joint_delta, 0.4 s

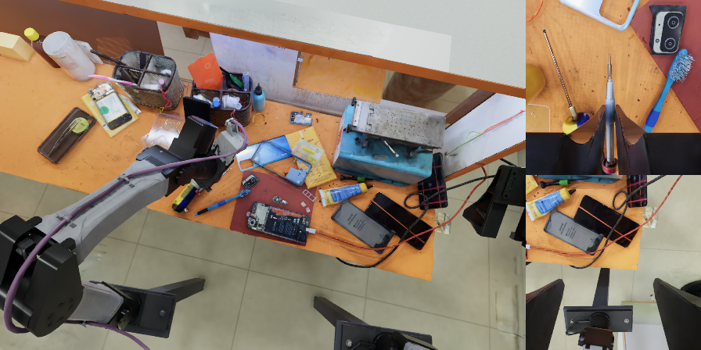R joints -12 84 111 -86 -6 -9, 275 -356 326, 51 0 -86, -1 -100 0, 87. L joints -21 102 65 -28 10 16, 346 154 50, 31 -32 -90, -65 -76 4, 9. Camera 154 1 774, 28 4 -96, 15 -99 0

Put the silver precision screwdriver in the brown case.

L498478557462489498491
